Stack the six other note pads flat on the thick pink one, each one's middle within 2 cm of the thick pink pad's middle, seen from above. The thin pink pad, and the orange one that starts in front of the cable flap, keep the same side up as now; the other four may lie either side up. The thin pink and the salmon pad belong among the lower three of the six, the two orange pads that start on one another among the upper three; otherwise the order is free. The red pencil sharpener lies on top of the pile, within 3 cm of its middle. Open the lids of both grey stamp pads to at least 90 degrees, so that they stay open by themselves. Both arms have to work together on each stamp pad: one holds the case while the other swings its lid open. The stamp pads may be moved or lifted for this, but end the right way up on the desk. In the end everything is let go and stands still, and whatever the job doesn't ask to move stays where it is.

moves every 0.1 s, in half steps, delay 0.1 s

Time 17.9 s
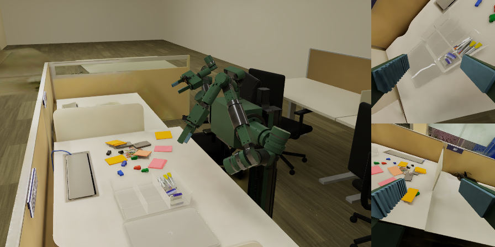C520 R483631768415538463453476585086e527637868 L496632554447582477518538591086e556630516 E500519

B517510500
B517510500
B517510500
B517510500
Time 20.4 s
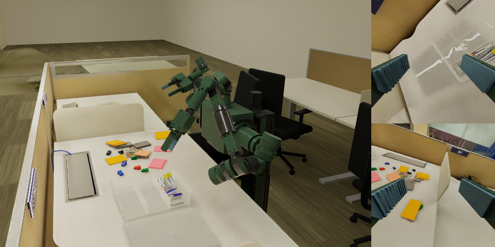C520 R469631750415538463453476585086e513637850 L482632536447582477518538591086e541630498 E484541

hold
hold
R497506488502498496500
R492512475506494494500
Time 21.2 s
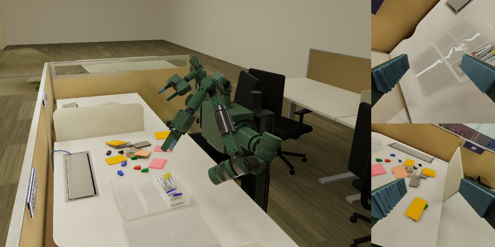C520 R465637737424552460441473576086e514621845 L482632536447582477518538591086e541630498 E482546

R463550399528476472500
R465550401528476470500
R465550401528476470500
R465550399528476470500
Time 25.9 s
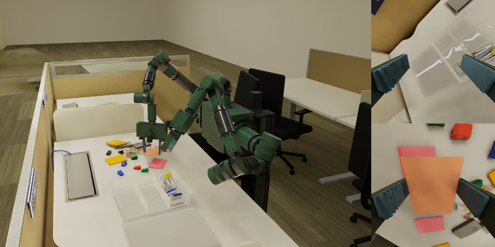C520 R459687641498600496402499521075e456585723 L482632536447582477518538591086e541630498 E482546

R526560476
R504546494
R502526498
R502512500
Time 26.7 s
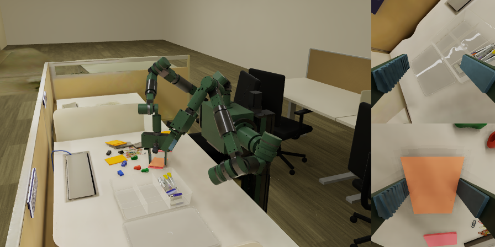C520 R465697635500600499402500520075e457590711 L482632536447582477518538591086e541630498 E482546

R500500500502500500511
R502500500500500500506
hold
hold
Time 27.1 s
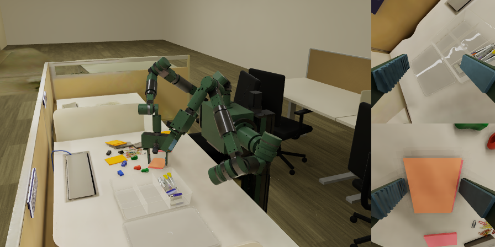C520 R465697634500600500402500520086e458590710 L482632536447582477518538591086e541630498 E482546

hold
R500486500
R500472500
R501448514500510500500
R502430528500520500500
R502450552500540500500
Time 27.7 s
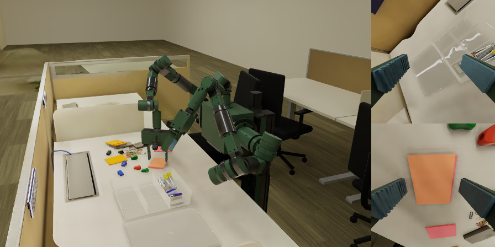C520 R465690637500600500403500525086e459587714 L482632536447582477518538591086e541630498 E482546

R505478573500556500500
R504490579500560500500
R504492577500560502500
R504492577500560502500
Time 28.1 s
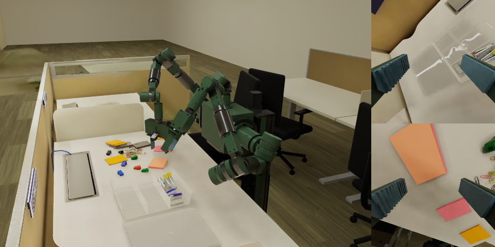C520 R466685651500600501421500561086e463578726 L482632536447582477518538591086e541630498 E482546

R504492577500560500500e519468566
R504492577500560500500e515474567
R505492575500558500500
R506492577500558500500
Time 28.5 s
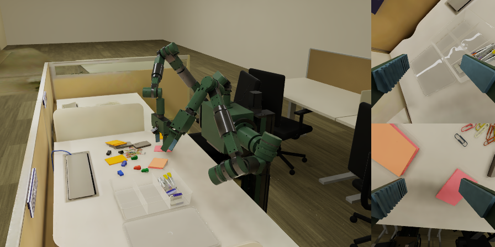C520 R467684667500600501456499590086e469571739 L482632536447582477518538591086e541630498 E482546

R506492579500560500500
R503506568500552502500e512488559
R502520556500542502500e495500546
R504530532500522500500
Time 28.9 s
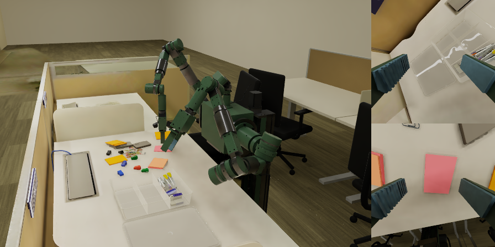C520 R468684683499600501496499600086e474566750 L482632536447582477518538591086e541630498 E482546

R501532510500506500500
R500518502
R500504502e490506503
Re492504505
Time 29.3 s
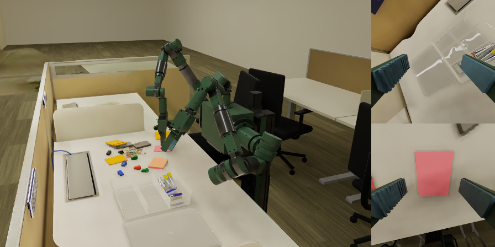C520 R468689685499600501502499600086e473567751 L482632536447582477518538591086e541630498 E482546

hold
hold
hold
R500514500
R500530502498500500500
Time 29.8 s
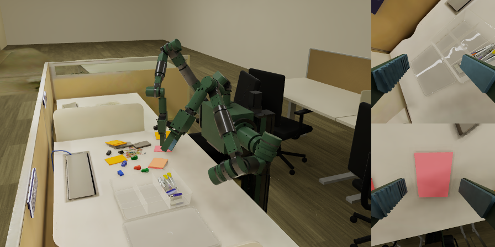C520 R468689685499600501502499600086e472567751 L482632536447582477518538591086e541630498 E482546

R500540502
R500546502
R500534500e479512482
R500522500e485510491
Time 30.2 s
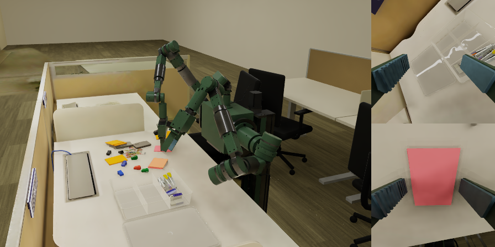C520 R468697686499600500502500600086e469569748 L482632536447582477518538591086e541630498 E482546

R500510500
hold
hold
hold
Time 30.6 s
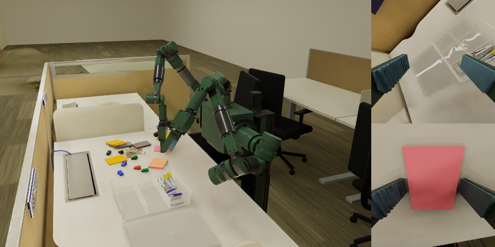C520 R468699685499600500502500600086e467570747 L482632536447582477518538591086e541630498 E482546

R500500500500498500479
R500500500500500500479
R500500500500500500490
R500498502500500500491
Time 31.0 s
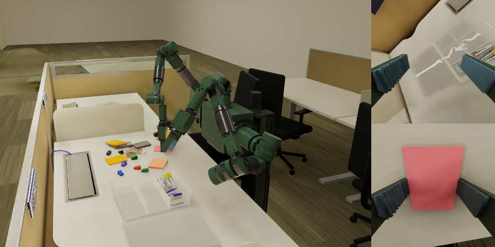C520 R468699685499600500502500600075e467570747 L482632536447582477518538591086e541630498 E482546

R500498500500500500491
R500484500
R500468500
R501442486500488498490
R498420468498476500490
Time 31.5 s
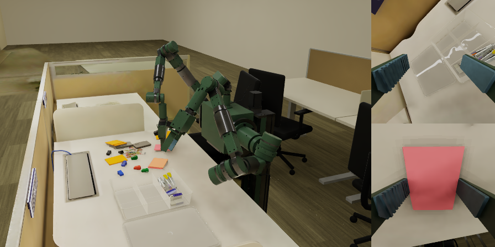C520 R468695685500600501500499600075e468570748 L482632536447582477518538591086e541630498 E482546

R496448442498456500490
R494484423500440500490
R496500419500434500490
R498502420500434500490
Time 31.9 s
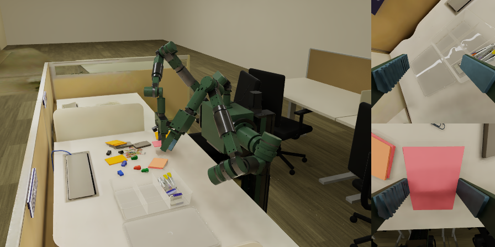C520 R467686673500600499465500594075e464573745 L482632536447582477518538591086e541630498 E482546

R498502420500434500490
R498502420500434500490
R496500419500434500490
R496500419500434500490
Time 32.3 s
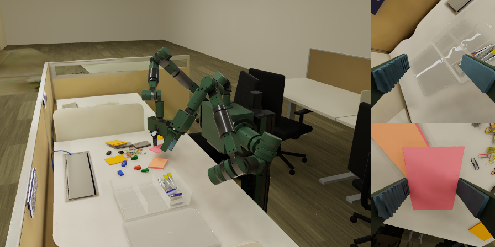C520 R466686656499600499424500565075e457581732 L482632536447582477518538591086e541630498 E482546

R498506420500436498490
R497512422500438498490
R500536448500462500490
R500556476500484500490
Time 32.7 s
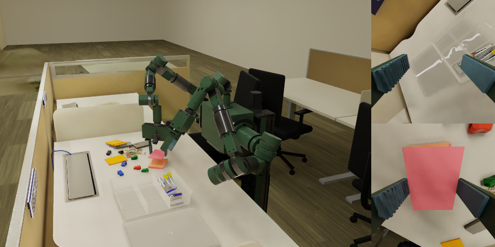C520 R465688639500600499403501525075e453590719 L482632536447582477518538591086e541630498 E482546

R501544492502494500490
R500526498
R500512500
hold
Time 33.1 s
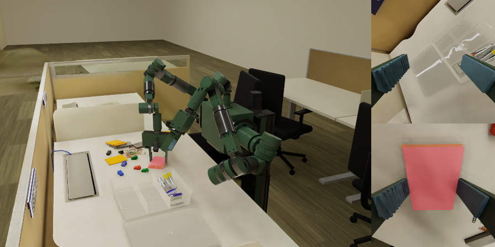C520 R465696638500600501402500521075e451595714 L482632536447582477518538591086e541630498 E482546

hold
hold
R500498500500500500514
R500498500500500500511
R500500500500500500506
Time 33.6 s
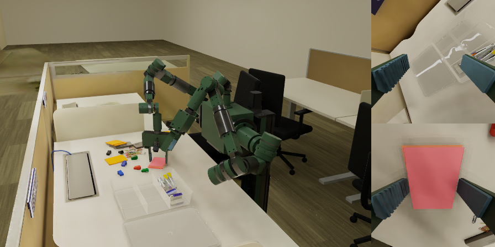C520 R465696638500600500402500520083e451595714 L482632536447582477518538591086e541630498 E482546

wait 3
R500484502
R500468502
R500450528500510502500
R500436556502520504500
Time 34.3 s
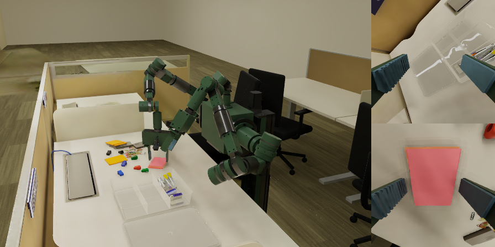C520 R465692639500600500402500522086e452593716 L482632536447582477518538591086e541630498 E482546

R500456588506530506500
R500482608508538507500
R500490616508540507500
R500490616508540507500
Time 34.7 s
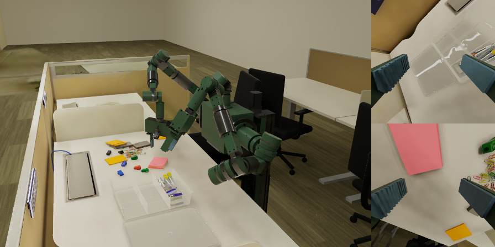C520 R466685658497600506410494544086e456582730 L482632536447582477518538591086e541630498 E482546

R500490616508542507500
R500490616508542507500
R500490616507542509500
R502490614507542509500
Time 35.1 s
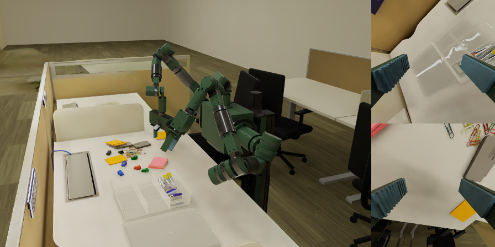C520 R466683683494599513428487569086e462574747 L482632536447582477518538591086e541630498 E482546

R502490614508542507500
R502492616508542507500
R502492616508542507500
R502492616508540507500
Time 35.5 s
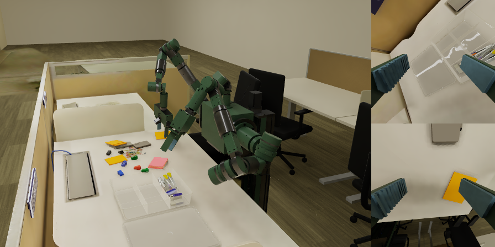C520 R466682707494598520454479586086e470569763 L482632536447582477518538591086e541630498 E482546

R500504604506534506500
R501518594506530506500
R500528558504518502500
R498532524
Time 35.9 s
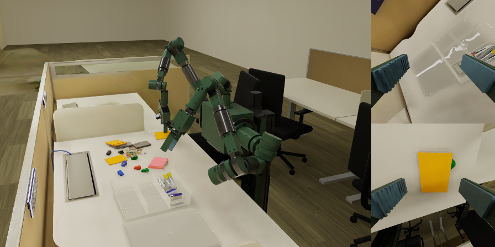C520 R467684728496596527477473594086e477568777 L482632536447582477518538591086e541630498 E482546

R497518508
R500504504
hold
hold
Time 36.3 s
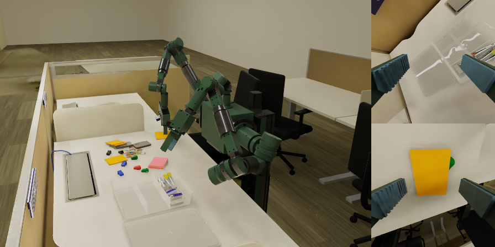C520 R467687730496596527478473594086e476569779 L482632536447582477518538591086e541630498 E482546

R498510502490500501500
R496522506482498501500
R497538510484498499500
R497550510488498499500
R498538506494500500500
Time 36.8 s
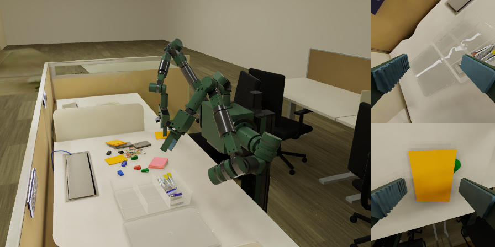C520 R466693731495598517477483596086e475572786 L482632536447582477518538591086e541630498 E482546

R500524504
R500510502
hold
hold
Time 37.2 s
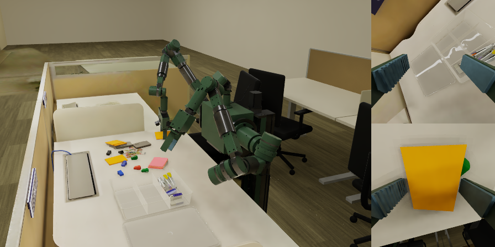C520 R466697732496599515477485596086e472574786 L482632536447582477518538591086e541630498 E482546

hold
R500504500
R500508502
R500504502
hold
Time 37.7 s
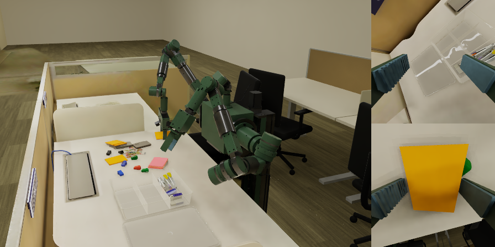C520 R466698732496599515477485596085e472574786 L482632536447582477518538591086e541630498 E482546

R500500500500500500480
R500498500500500500480
R500498500500500500490
R500498500500500500491
